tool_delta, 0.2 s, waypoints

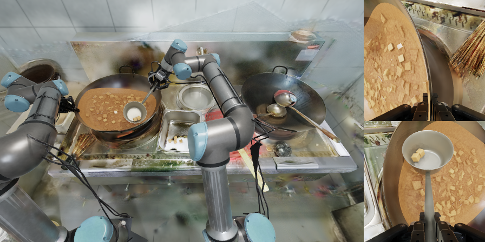R -168 648 781, -52 85 2, -80 -50 33, 16. L -616 720 667, 43 88 22, -80 48 -36, 8. Camera 965, 0 77 63, 100 0 0

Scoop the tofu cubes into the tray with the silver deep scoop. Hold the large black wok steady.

R501500498500500500484 L500500500500500500492
